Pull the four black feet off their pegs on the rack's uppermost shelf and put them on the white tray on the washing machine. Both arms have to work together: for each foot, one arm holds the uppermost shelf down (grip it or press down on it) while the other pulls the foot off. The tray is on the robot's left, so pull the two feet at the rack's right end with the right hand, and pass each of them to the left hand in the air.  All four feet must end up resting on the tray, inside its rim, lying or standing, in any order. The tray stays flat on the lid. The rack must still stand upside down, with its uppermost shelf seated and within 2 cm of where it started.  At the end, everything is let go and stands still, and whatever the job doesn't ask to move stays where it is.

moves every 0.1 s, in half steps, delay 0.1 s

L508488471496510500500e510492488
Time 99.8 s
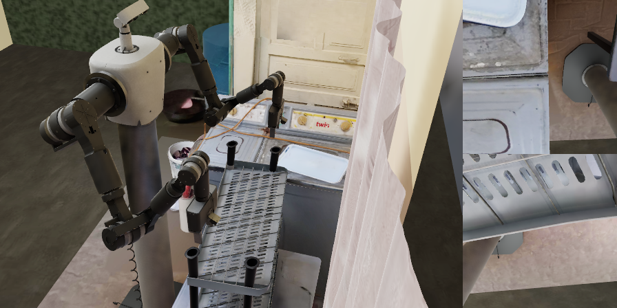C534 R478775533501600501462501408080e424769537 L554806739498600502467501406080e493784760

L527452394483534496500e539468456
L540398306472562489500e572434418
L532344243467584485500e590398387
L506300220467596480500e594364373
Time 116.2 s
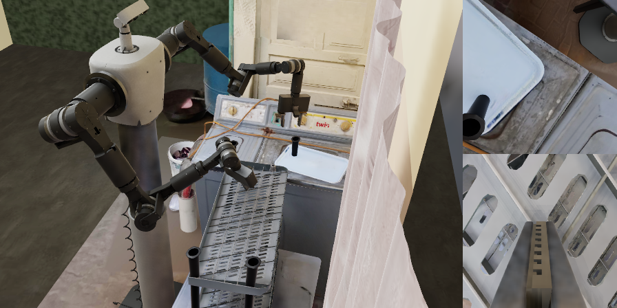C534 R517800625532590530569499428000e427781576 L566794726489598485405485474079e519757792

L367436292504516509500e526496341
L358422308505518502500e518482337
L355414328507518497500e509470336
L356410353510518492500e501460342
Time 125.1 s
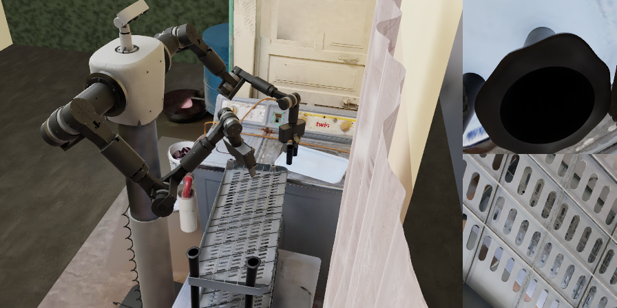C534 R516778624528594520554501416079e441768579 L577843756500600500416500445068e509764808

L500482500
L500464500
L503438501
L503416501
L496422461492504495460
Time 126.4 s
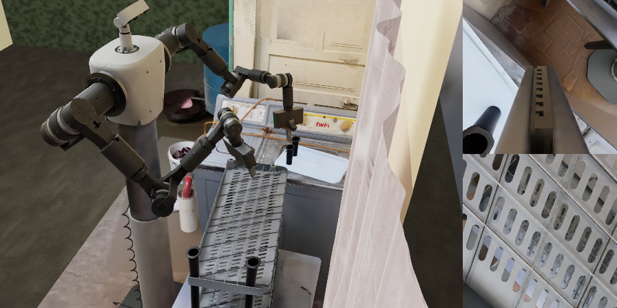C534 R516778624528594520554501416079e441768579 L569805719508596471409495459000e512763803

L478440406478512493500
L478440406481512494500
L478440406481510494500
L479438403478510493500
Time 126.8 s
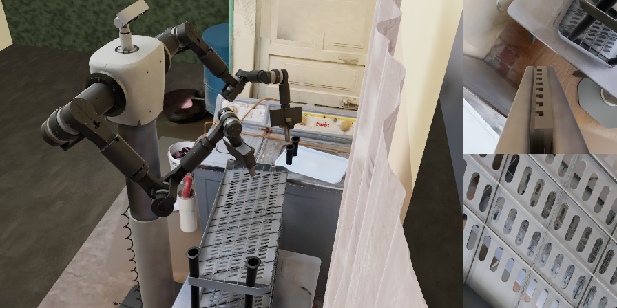C534 R516778624528594520554501416079e441768579 L564792699509590457406494468000e514764794

L477438404478512493500
L478438406480512492500
L478438406480510492500
L475438405478510493500
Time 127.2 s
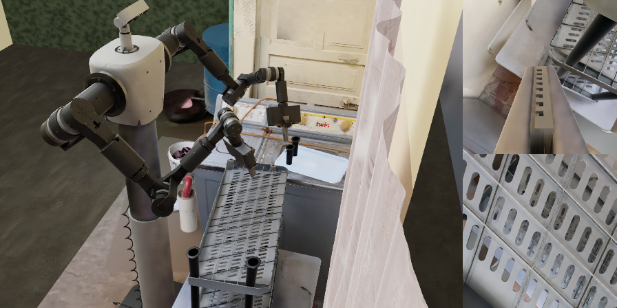C534 R516778624528594520554501416079e441768579 L559780679509581443403494476000e515765784

L475438405478512493500
L476440407481512494500
L478440406481510494500
L478438406478510493500
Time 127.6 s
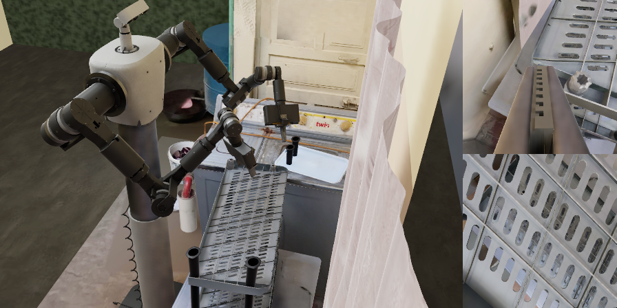C534 R516778624528594520554501416079e441768579 L555767659508571430401496485000e517765772

L476438407478512493500e506490447
L474438407481512494500e507486444
L476438407480510492500
L486462445488506496500
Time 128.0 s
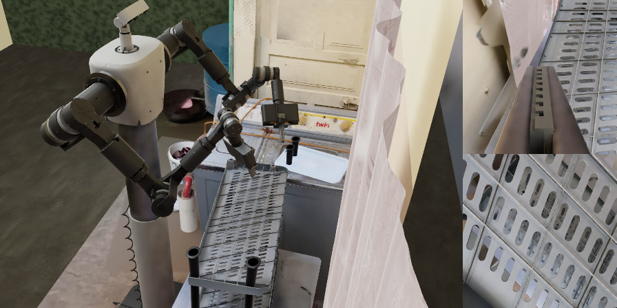C534 R516778624528594520554501416079e441768579 L550754639505559419400500493000e517763762

L493490486
hold
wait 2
R499504485e498500490
R494512449500504504500e494504466
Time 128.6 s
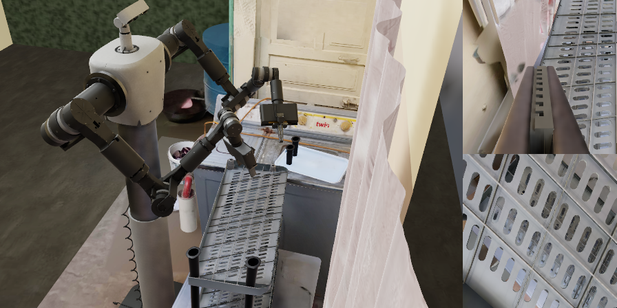C534 R516778623528594520554501416079e441768576 L549752636505557418400500494000e517763758

R486520399500512511500e486506433
R476524351499518513500e476506400
R464522313497520514500e462504375
R448512287497524514500e449496359
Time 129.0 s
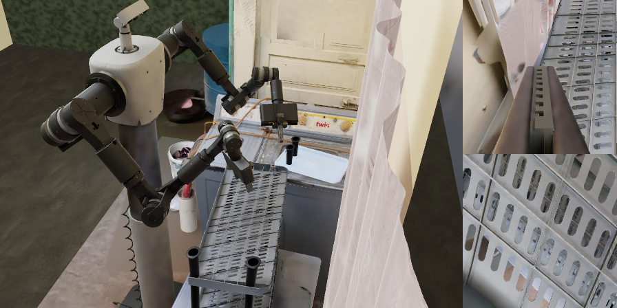C534 R511782596521596518545506411079e435768559 L549752636505557418400500494000e517763758

R434494271497526514500e437484348
R418478264494526513500e426472342
R406460272491524510500e417460347
R397444289489524506500e411448358
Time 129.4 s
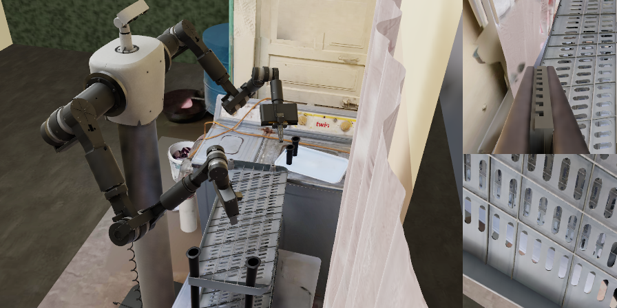C534 R494778550514598513529508405079e422764530 L549752636505557418400500494000e517763758

R397432316489522504500e411442377
R402430347489516504500e418440396
R414436378488514502500e429444418
R434448414490510502500e445456444
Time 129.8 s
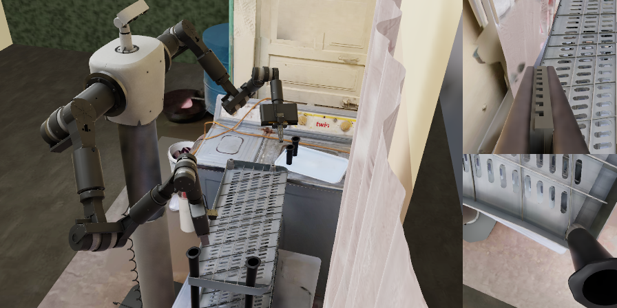C534 R474764518512599504517502402079e407754508 L549752636505557418400500494000e517763758

R460468449494506500500e467472468
R486488480e487490488
R496498495
hold
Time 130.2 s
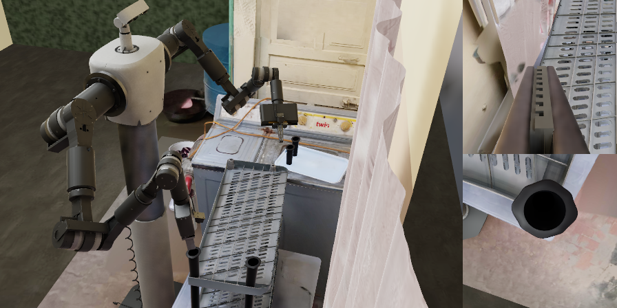C534 R469760512512599501515500401080e401749503 L549752636505557418400500494000e517763757

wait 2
L497516482501498502500e494504489
L484556434502496506500e478518459
L454602378504494509500e457530424
L416634337504496509500e434538399
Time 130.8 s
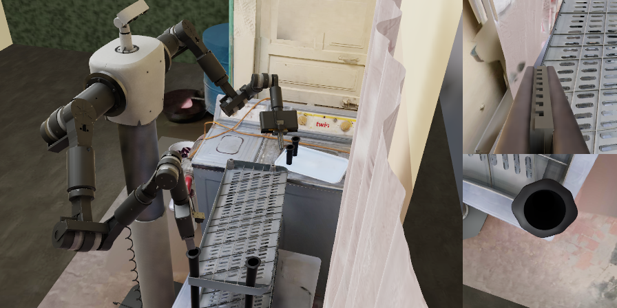C534 R469760512512599501515500401080e401749503 L547763624506559419401497490000e512766749

L382644320e418536383
L354626320502504499500e412528384
L344596340500506494500e413516394
L358564376497510493500e426508417
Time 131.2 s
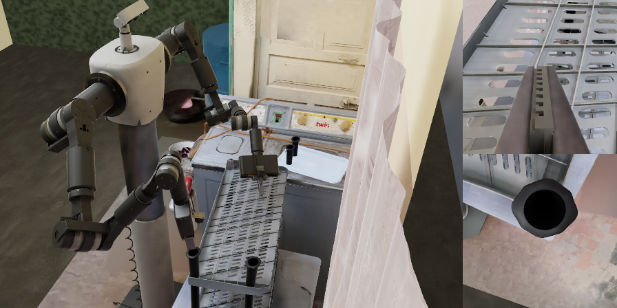C534 R469760512512599501515500401080e401749503 L520789587507559420400499490000e498771729

L404532425497508497500e453502449
L458512473e480500480
L491502493
hold
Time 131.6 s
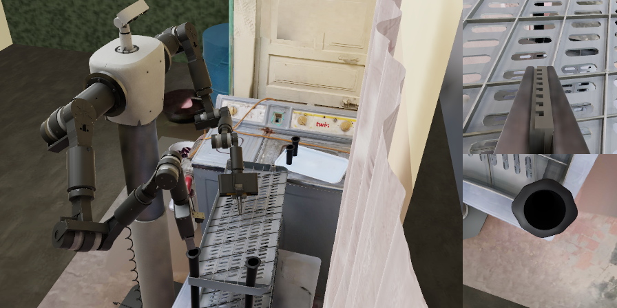C534 R469760512512599501515500401080e401749503 L508794578505558419400500494000e490772720

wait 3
L500506504
L498516507
L498520507
L501520508
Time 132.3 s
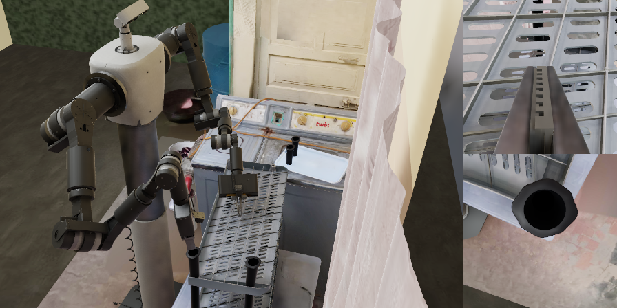C534 R469760512512599501515500401080e401749503 L508795578505557418400500494000e489773721

L501518508e481516507
L499518509e479518506
L499520509
L498516505
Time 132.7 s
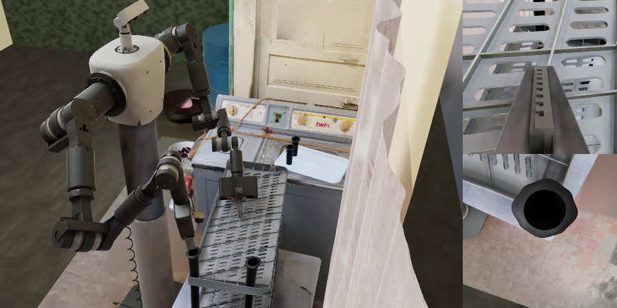C534 R469760512512599501515500401080e401749503 L508799580505557418400501494000e487776722

L500516506
L500514506
L500514506
L500516506
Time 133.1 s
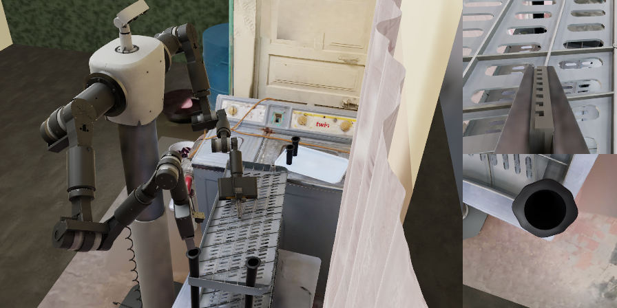C534 R469760512512599501515500401080e401749503 L508799580505556417400501494000e486776723

L500500500
L500500500500500500500
L501506502
L501506502
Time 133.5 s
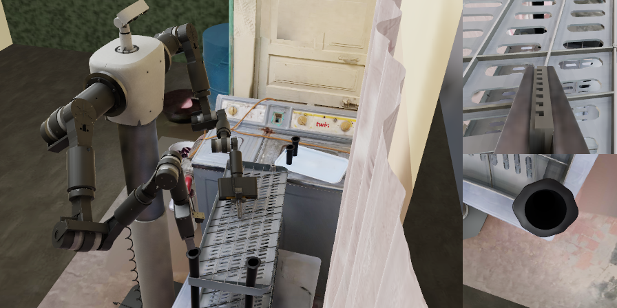C534 R469760512512599501515500401080e401749503 L508799579505555417400501494000e486776723

L499506503
L499506503
R502510499 L501506502
R506520498 L501506502
R506522498 L499506503
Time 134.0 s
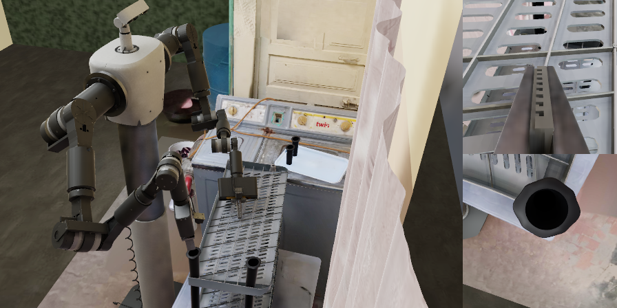C534 R469761512513599502515500401080e401750503 L508799579505555417400501494000e486777723

R504524499 L499506503
R504524499 L499506503
R504524499 L501506502
R504524500 L501506502
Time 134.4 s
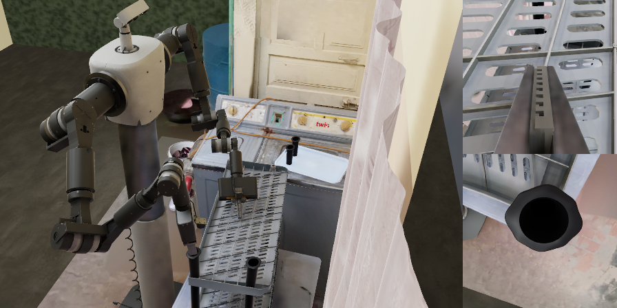C534 R470766511513599502515500401080e399752503 L508799579505555417400501494000e486777723

R504524500 L500506504
R504524499e488500496 L499506503
R504524499e487498494 L501506502
R501526497501500502491 L501506502
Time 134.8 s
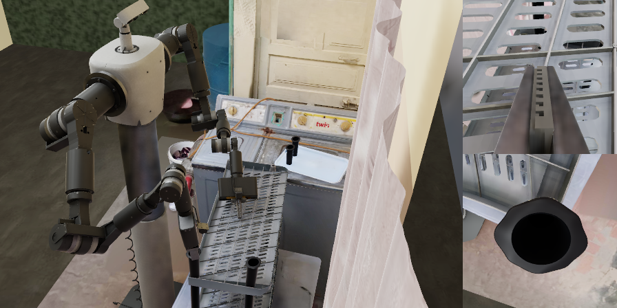C534 R471771511513599501515499401080e397754504 L508799579505555417400501494000e486777723

R500528500501500502491 L499504503e490504497
R498528501 L499504503e491504499
R498528501 L499506503
R498528501 L501506502
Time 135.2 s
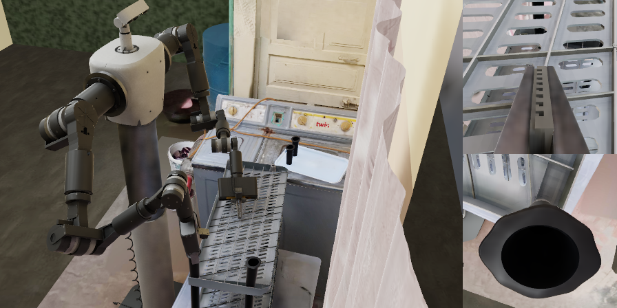C534 R472777511512599502515500401071e395755504 L508799579505555417400501494000e485777723

R497528499 L501506502
R498518501500500500460 L501506502
R498506501500500500460 L499504503
R500500500500500500460 L499504503
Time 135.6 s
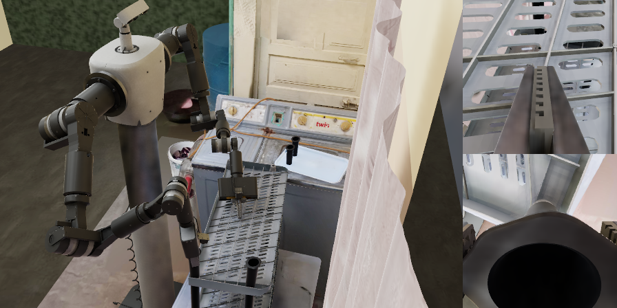C534 R471781511512599502515500401051e393757505 L508799579505555417400501494000e485777723

R500500500500500500460 L501506502
R500500500500500500460 L501506502
R500500500500500500460 L501506502
R500494500 L499504503
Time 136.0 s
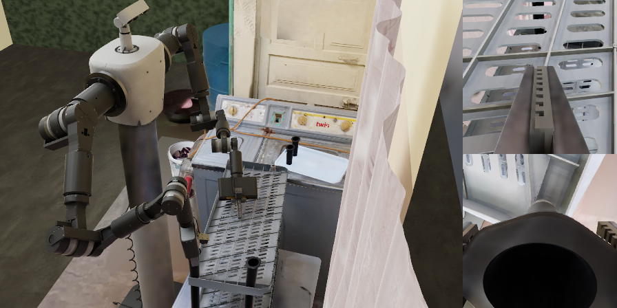C534 R471781511512599502515500401051e393756504 L508799579505555417400501494000e485777723

R500488500 L499504503
R502480499e504482488 L501506502
R502474499e506478487 L501506502
R501468497 L499506503
R501470497 L499506503
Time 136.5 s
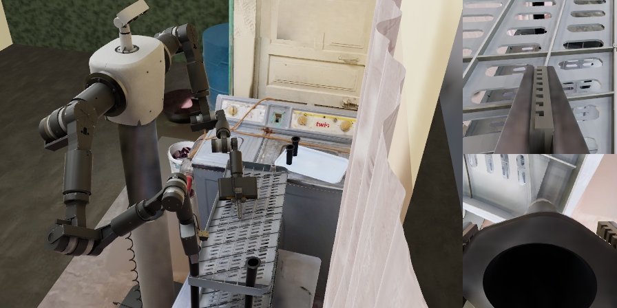C534 R471776511512599502515500401051e394754503 L508799579505555417400501495000e485777723

R501470497 L501506504
R502472499 L501506502
R502472499 L499496498
R502472499 L500484496
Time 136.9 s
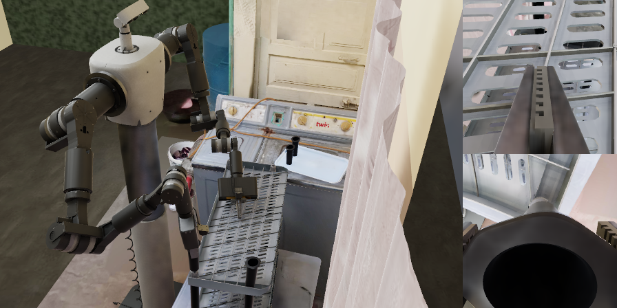C534 R471770511512599502515500401051e398751503 L508799579505556417400501494000e486776723

R520458535515502501490 L512456526508502499540
R537444570528504500490 L521428556513504500540
R548438582532502499490e580490530 L527414567513506500540
R548438582533502498490 L530418570515506499540
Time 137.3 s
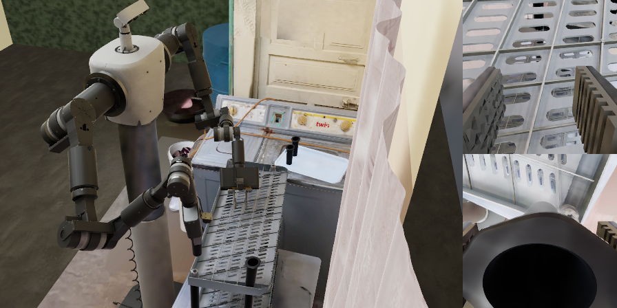C534 R476760522511598517512516402051e408749506 L510788589502564423400500497049e493772725

R547438581533504498490 L530416568515504499531
R548440582534504500490 L532416567514504497513
R546438583534502500490 L530416568516504496500
R546438583533502498490 L530416568516504498500
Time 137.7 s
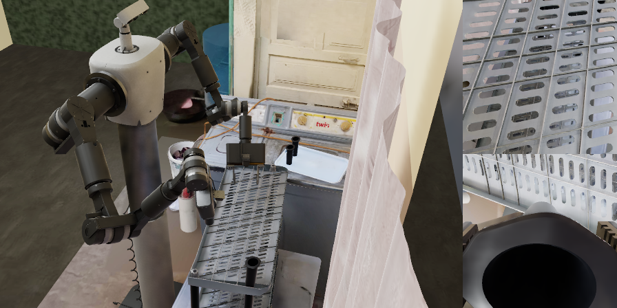C534 R485747539511590541508540409051e423747515 L515772604500573431400500501079e506763728

R546440583533504498490 L529414566515506499500
R544440584534504500490 L529414566514504497500
R544438584532502501490 L529414566514504497500
R544438584532502499490 L530416568515504499500e559416521
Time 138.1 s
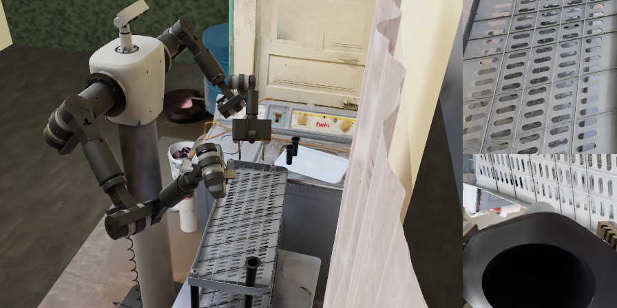C534 R495735556513578561505561421051e435746526 L520755619497581441400500505079e516751729

R525464548519500499490 L518450538508502499500e541444519
R506490515 L512482510
hold
hold
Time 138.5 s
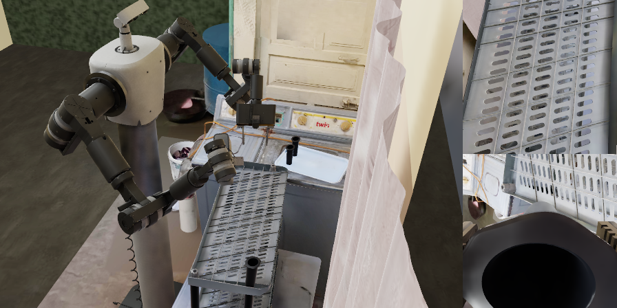C534 R498730563513572568505568427051e441748534 L523748624497582444400500506079e522743731

hold
R514512520506500500490e501514515
R548540572523500498490e504546552
R579572631538500499490e507580598
R587590670550502503490e500596630
R581590681551506505490e489592641
